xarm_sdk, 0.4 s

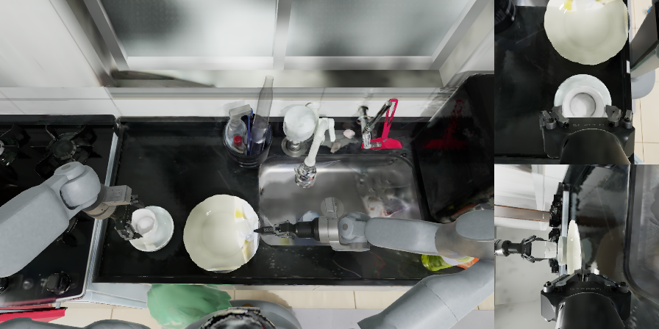R 326 -31 87, 5 95 -30, 5 -30 -95, 3. L 334 303 135, 0 -24 -97, -100 -4 1, 82. Camera 69 -18 1132, 42 2 -91, 1 -100 -1
right.set_servo_cartesian([325.8, -30.6, 86.9, -107.6, -3.7, -1.6])
right.set_gripper_position(27)
left.set_servo_cartesian([334.4, 303.0, 134.9, 179.5, -14.0, -87.8])
left.set_gripper_position(682)

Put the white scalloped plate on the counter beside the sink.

right.set_servo_cartesian([349.4, -15.1, 65.2, -103.4, 1.1, -2.8])
right.set_gripper_position(0)
left.set_servo_cartesian([334.6, 303.0, 135.1, 179.5, -14.0, -87.7])
left.set_gripper_position(344)
